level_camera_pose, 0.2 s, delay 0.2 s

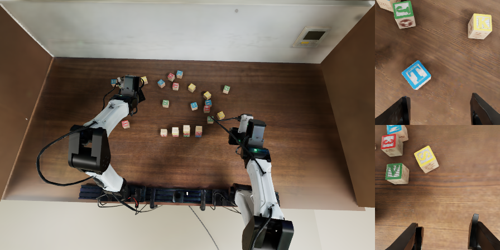R 214 815 285, -13 76 64, 98 17 -1, 43. L -269 827 479, -21 77 59, 91 -7 42, 50. Camera 933, 0 93 36, 100 0 0
R553704321487576564598517499043 L433707370479577559591493542050

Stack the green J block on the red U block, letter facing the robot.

R553704321487576564598518499044 L422709383480585548588494547050
